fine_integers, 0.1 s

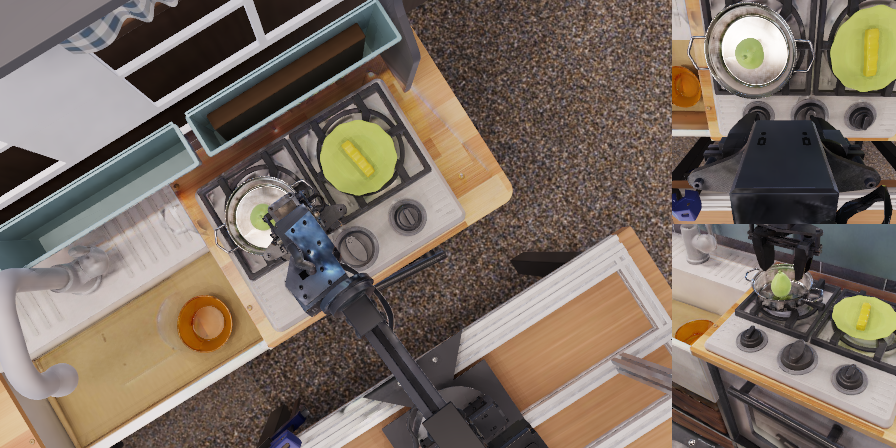R 290 31 123, 0 -1 -100, 2 -100 1, 44. Camera 255 13 874, 4 -2 -100, -51 -86 0
28957,3144,12252,31358,371,-79,4448

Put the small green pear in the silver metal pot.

28765,3142,12454,31291,415,-546,4556
